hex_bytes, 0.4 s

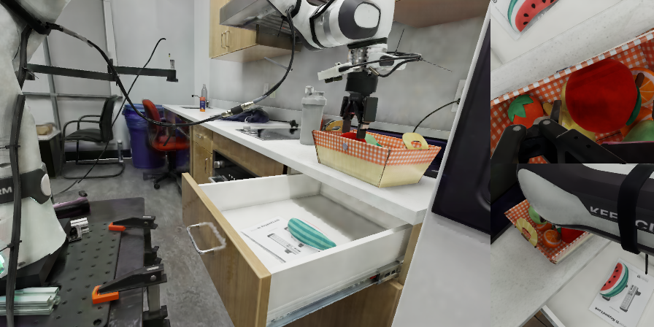R 302 95 660, 1 100 0, -2 0 100, 88. Camera 396, 2 28 96, 100 -6 0

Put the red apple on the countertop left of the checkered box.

7F98009678008008000B9
